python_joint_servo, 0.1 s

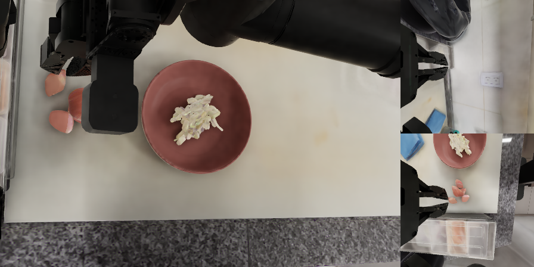R joints -67 -7 87 -86 27 -9 77, 355 145 88, 0 16 -99, 4 99 16, 11. L joints 19 9 5 -138 8 40 -6, 487 231 188, 95 -13 -28, -14 -99 -2, 4. Camera 147 193 716, 17 -35 -92, -6 -94 34
right.servo_j([-1.177, -0.122, 1.519, -1.501, 0.475, -0.156, 1.350])
right.gripper.move(0.011)
left.servo_j([0.340, 0.157, 0.089, -2.402, 0.139, 0.690, -0.100])
left.gripper.move(0.004)

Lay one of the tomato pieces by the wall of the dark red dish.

right.servo_j([-1.151, -0.129, 1.506, -1.541, 0.472, -0.043, 1.385])
right.gripper.move(0.051)
